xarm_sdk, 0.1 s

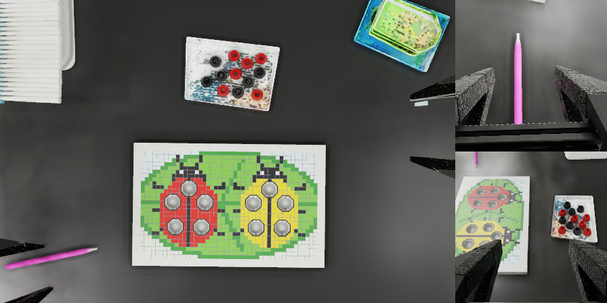R 24 -199 181, 1 94 -35, 100 -1 0, 58. L -141 228 47, 15 -78 -60, -98 -20 2, 47. Camera -4 -2 730, 1 -1 -100, -1 -100 1
right.set_servo_cartesian([24.1, -199.0, 180.8, 179.2, -69.7, 90.1])
right.set_gripper_position(835)
left.set_servo_cartesian([-141.0, 227.6, 47.1, 178.2, -52.9, -76.8])
left.set_gripper_position(677)

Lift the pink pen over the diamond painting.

right.set_servo_cartesian([24.1, -199.0, 180.8, 179.3, -69.7, 90.1])
right.set_gripper_position(845)
left.set_servo_cartesian([-132.7, 217.1, 29.7, 180.8, -55.6, -79.3])
left.set_gripper_position(663)
